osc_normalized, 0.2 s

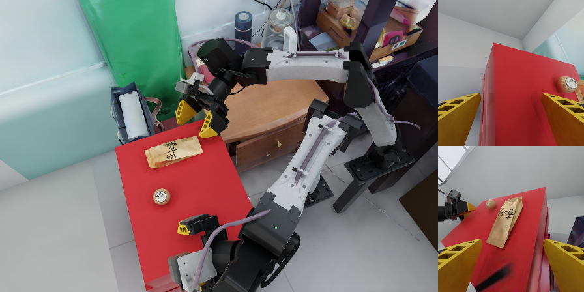R 200 388 270, -48 83 -28, 84 36 -40, 93. L -88 502 255, 43 67 -61, 88 -14 46, 93. Camera -241 468 916, 48 -16 -86, -38 -92 -4

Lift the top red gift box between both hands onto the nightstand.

[-0.008, -0.001, -0.018, 0.004, -0.003, 0.010, -1.00, 0.012, -0.009, -0.013, 0.013, 0.009, -0.022, -1.00]
